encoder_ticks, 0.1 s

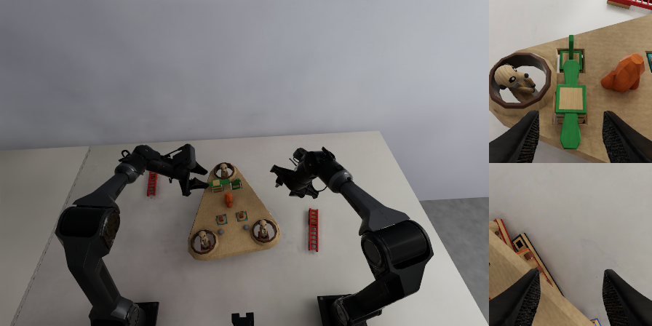R joints 15 95 -70 13 52 38, 354 -167 169, 28 28 -92, -42 -82 -38, 49. L joints -6 112 -82 -52 64 99, 397 106 180, 11 -72 -68, -99 -14 -1, 50. Camera -96 -35 887, 62 0 -79, -3 -100 -3
2224,3129,1248,2194,2645,2480,49,1977,3325,1120,1454,2771,3179,50

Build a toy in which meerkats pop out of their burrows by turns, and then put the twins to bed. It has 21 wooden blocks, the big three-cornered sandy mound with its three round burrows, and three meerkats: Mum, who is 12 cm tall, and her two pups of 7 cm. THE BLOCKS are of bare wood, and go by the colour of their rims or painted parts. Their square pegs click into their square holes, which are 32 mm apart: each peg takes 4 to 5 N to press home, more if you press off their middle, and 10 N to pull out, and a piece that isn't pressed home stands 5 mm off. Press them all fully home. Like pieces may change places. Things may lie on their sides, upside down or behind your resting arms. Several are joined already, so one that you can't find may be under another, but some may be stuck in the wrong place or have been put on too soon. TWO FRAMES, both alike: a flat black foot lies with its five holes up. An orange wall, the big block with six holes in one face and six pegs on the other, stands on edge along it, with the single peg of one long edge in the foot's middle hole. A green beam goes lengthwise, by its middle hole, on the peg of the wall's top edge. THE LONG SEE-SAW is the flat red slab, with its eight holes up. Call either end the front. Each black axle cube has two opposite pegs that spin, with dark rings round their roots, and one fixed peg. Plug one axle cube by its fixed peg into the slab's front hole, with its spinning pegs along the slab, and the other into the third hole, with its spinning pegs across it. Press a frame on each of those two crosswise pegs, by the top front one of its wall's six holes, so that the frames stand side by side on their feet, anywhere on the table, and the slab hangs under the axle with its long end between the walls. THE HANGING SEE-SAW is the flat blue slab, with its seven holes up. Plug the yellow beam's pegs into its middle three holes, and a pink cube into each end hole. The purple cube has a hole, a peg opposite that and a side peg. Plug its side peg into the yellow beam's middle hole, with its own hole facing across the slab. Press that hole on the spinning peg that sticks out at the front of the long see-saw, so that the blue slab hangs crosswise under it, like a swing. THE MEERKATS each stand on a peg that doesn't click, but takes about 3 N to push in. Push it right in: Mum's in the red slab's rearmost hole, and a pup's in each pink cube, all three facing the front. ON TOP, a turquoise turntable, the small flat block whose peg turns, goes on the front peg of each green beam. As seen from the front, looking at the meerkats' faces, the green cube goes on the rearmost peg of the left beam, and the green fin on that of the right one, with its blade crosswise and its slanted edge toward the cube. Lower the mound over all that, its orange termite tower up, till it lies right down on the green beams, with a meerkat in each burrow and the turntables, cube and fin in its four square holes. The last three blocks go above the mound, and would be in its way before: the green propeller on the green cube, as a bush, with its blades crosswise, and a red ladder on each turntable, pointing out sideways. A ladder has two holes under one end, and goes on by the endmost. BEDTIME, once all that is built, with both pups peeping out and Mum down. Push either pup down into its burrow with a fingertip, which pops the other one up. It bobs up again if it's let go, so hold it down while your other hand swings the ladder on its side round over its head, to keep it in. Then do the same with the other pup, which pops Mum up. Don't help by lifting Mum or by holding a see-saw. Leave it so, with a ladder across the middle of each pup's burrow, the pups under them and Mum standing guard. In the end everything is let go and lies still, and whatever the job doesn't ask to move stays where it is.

2222,3104,1325,2072,2573,2528,49,1976,3322,1118,1453,2771,3180,49
